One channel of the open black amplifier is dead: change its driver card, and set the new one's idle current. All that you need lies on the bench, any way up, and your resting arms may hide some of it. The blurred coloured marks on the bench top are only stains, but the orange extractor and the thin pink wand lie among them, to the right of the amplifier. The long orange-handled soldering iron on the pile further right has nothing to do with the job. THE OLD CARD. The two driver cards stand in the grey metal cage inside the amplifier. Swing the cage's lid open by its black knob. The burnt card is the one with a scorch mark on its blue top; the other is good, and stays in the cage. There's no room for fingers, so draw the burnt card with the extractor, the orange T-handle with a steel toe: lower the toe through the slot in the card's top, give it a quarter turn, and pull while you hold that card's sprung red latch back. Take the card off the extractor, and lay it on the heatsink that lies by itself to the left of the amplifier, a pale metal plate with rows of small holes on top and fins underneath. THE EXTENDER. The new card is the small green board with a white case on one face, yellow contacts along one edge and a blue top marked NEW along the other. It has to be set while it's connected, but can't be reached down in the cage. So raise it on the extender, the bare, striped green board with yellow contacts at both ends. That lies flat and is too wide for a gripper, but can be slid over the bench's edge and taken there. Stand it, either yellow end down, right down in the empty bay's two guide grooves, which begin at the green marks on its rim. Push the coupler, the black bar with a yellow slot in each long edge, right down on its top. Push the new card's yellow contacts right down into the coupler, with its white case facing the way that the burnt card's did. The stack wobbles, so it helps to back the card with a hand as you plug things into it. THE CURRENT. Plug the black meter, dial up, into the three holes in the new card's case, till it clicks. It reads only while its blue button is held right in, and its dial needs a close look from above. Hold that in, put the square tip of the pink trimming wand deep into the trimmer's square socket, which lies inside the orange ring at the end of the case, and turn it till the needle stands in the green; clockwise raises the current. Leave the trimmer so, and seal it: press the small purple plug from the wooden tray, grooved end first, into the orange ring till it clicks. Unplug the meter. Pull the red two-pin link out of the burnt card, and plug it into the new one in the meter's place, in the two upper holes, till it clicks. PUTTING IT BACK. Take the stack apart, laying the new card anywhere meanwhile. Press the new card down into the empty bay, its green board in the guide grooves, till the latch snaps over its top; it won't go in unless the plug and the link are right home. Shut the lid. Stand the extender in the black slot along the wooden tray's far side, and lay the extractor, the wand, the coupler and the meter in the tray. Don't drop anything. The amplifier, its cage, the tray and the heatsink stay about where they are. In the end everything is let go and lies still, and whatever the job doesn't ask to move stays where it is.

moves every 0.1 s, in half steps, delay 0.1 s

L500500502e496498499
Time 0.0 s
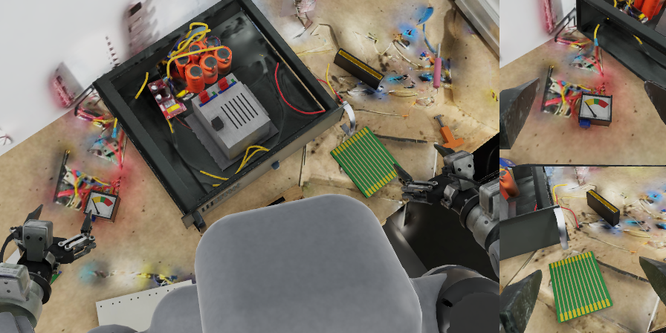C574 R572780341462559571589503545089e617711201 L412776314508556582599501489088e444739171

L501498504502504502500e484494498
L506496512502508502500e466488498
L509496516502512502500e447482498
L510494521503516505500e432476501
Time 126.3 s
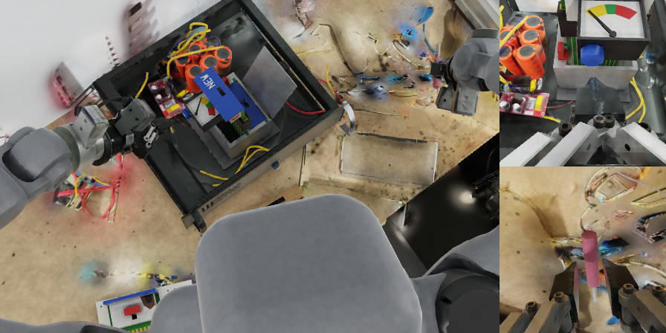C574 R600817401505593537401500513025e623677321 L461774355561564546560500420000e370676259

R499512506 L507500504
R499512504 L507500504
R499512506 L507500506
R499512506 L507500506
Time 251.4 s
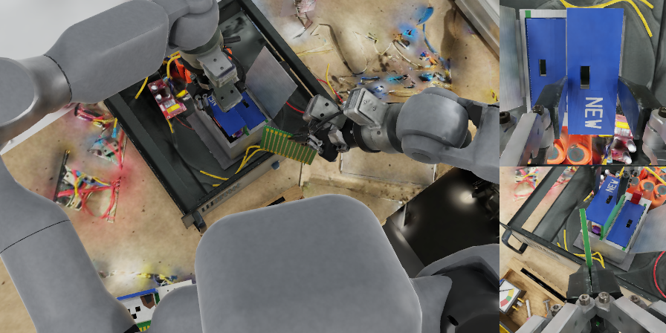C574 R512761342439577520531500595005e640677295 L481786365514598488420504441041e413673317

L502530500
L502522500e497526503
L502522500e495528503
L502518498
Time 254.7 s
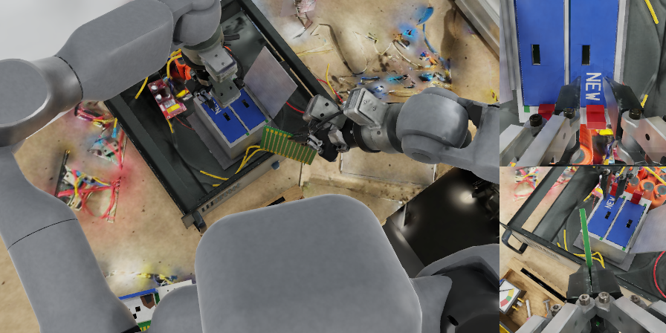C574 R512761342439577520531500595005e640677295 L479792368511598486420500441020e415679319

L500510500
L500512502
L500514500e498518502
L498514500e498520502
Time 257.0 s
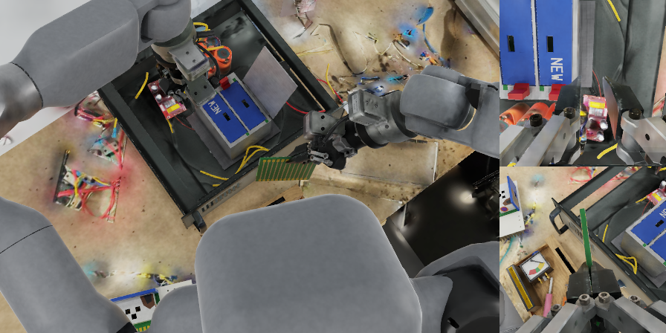C574 R511762331435576492492503600005e637672300 L467779363511598486420501441020e404671310

R487520477500476498496 L440480468
R481522475500476500496 L441482468
R475526476502474500496 L438482466
R477528474500476498496 L440482468e469466454
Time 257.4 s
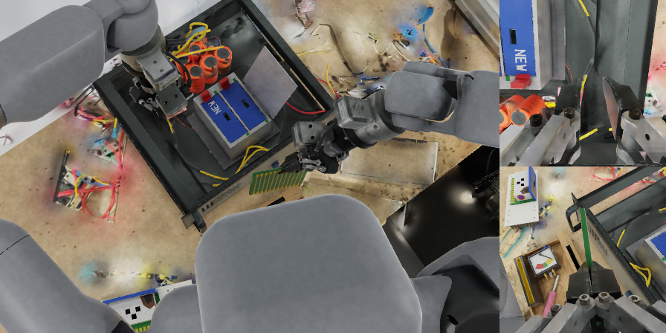C574 R507765327437576482475502597005e630666309 L455775357511598486420501440020e396666302

R477528472500476498496 L442482467e475462455
R476530472502474498496 L438478466
R475528474502474498496 L440482468
R478532479502478500496 L445482471
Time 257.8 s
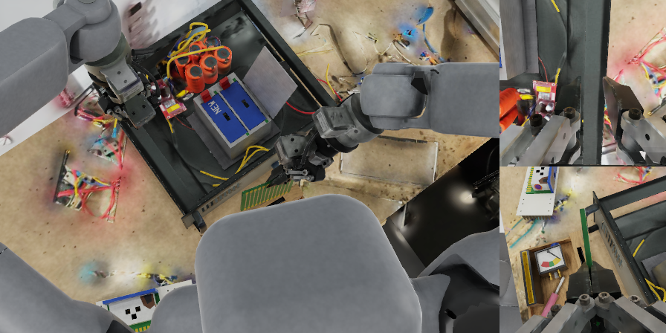C574 R502771322442577473458501591005e620664320 L443771351511598486420501441020e390661292

R482534482500482500496 L451484473
R487532485500488498496 L456486476e486478464
R488524489500490500496 L464490480e492476472
R492516492500492500496 L474492486
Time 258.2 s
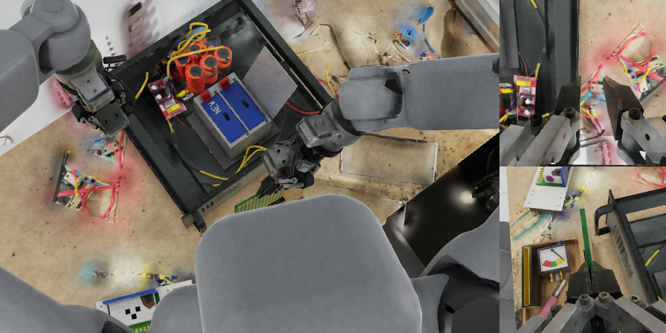C574 R498777318445577467448500586005e612664328 L434769346511598486419500441020e385659285

R497518495 L489496493
R498520498 L497498495
R500520498 L498500498
R502518498
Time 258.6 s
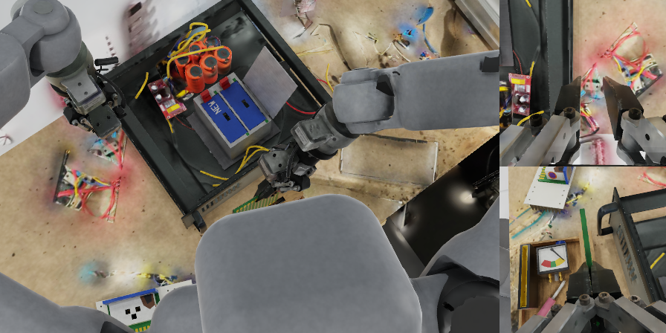C574 R497780318446577466446500584005e609666331 L432768345511598486420500441020e384657282

R502514498
R500514498 Le508488502
R500514498 Le508486502
R502514498
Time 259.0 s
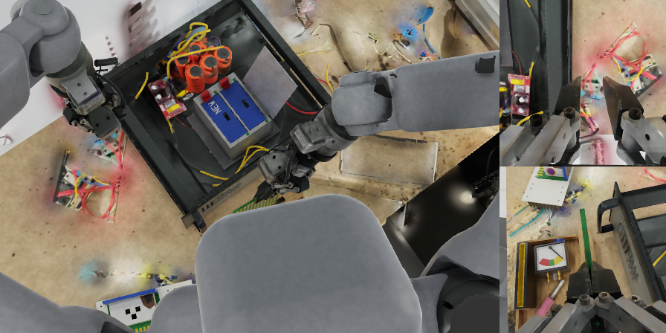C574 R497783318446577465446500584005e608667332 L431768345511598486420500441020e385657282

R502510500
R502506500
hold
hold
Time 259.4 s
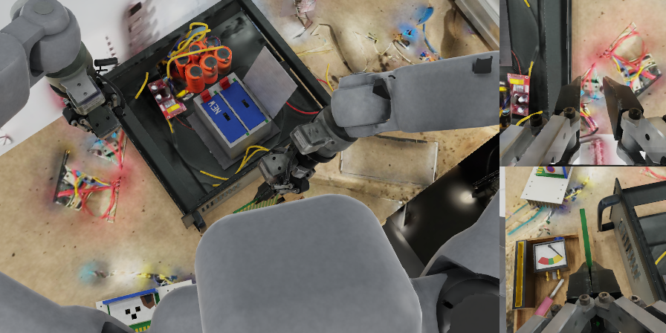C574 R498784318446577465446500584005e608668332 L431768345510598486419500441020e385656283

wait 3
R500504500
R502510502
R503512503
R502512500
R500514500
R500514498
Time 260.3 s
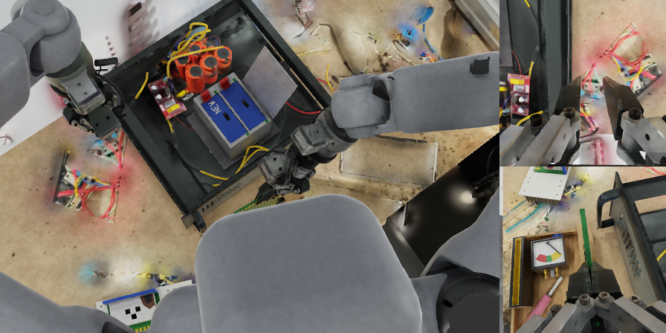C574 R498786318446577465446500584005e607669333 L431768345510598486419500441020e385656283

R502514500
R500514500
R500514500
R500508500
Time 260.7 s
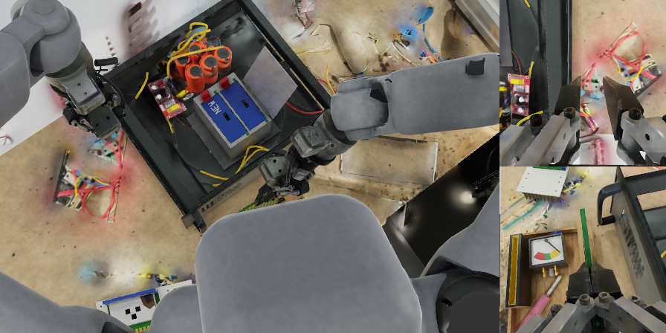C574 R498789318446577465446500584005e606670334 L431768345510598486419500441020e385656283

R500508500
R500510500
R500514500
R500514500
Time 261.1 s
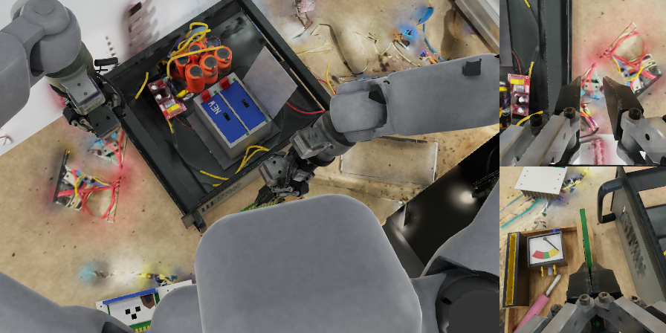C574 R498791318446577465446500584005e606671335 L431768345510598486419500441020e385656283

R500514500
R500514500
R500508500
hold
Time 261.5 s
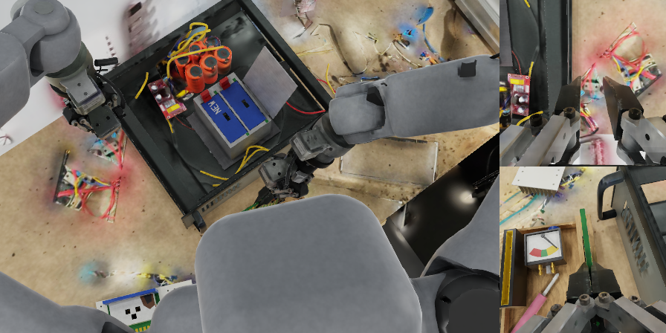C574 R498793318446577465446500584005e605673336 L431768345510598486419500441020e385656283

hold
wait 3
R500500500500500500538
R500500500500500500538
R500500500500500500532
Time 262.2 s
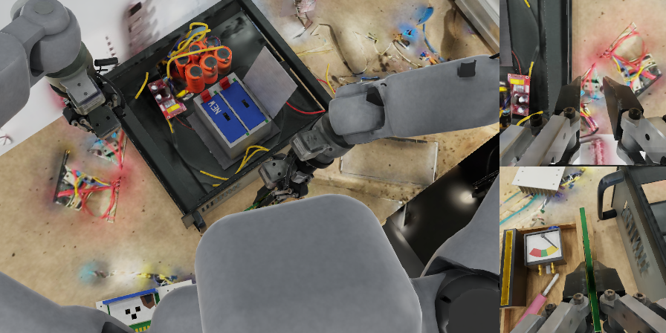C574 R498794318446577465446500584019e605673336 L431768345510598486419500441020e385656283

R500500500500500500514
hold
hold
hold
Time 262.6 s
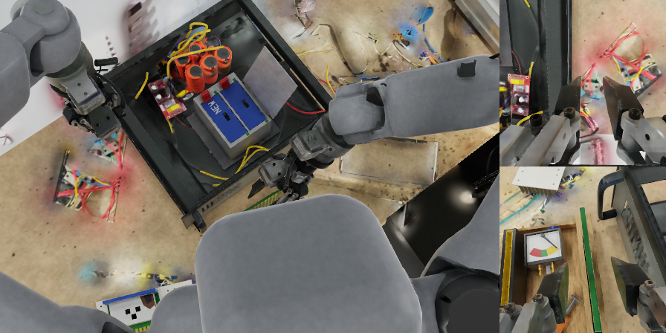C574 R498794318446577465446500584042e605672335 L431768345511598486419500441020e385656283

hold
R512480509
R527462518
R531448544
R529446562502500498500
R520454576
